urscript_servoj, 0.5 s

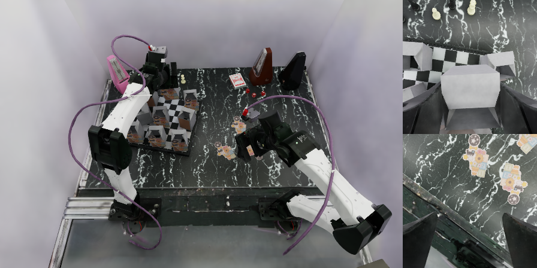R joints 32 58 59 -53 -9 3, 195 -150 202, 45 45 -77, 57 -81 -14, 88. L joints -17 108 104 -35 -8 -14, 499 167 228, 76 -9 -64, -3 -99 10, 62. Camera -157 -3 956, 48 3 -88, 0 -100 -3
servoj([0.5660, 1.0116, 1.0377, -0.9172, -0.1554, 0.0474]) # right
rq_move(3) # right
servoj([-0.2953, 1.8918, 1.8089, -0.6137, -0.1381, -0.2488]) # left
rq_move(76) # left

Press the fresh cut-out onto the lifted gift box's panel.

rq_move(0) # right
servoj([-0.2733, 1.9337, 1.7530, -0.4258, -0.1918, -0.1988]) # left
rq_move(87) # left
